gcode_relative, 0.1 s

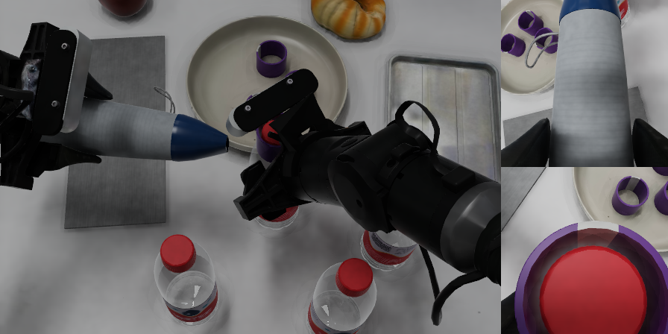R 322 -16 116, 40 38 -84, 70 -72 1, 55. L 306 165 178, 29 -46 -84, -94 -1 -33, 54. Camera 30 -34 688, 45 7 -89, 16 -99 0

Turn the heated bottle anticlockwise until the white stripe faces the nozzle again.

T1 G91 G1 X-0.9 Y0.4 Z-0.2 A0.1 B0.2 C5.5 S35.5
T2 G91 G1 X0.0 Y0.0 Z0.0 A0.0 B0.0 C0.0 S29.7
